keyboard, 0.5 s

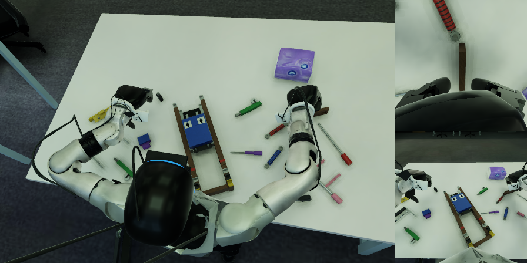R 224 845 484, 22 97 4, -17 -1 99, 28, tips -29 69 128, -29 105 123, -56 44 53. L -282 776 473, 9 99 -5, 46 0 89, 87, tips 33 32 121, 36 135 123, 53 40 49. Camera 902, -12 88 45, 99 14 0

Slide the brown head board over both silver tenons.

R> d1 x3 L> a46 r10 w21 k3 q10 l6 z5
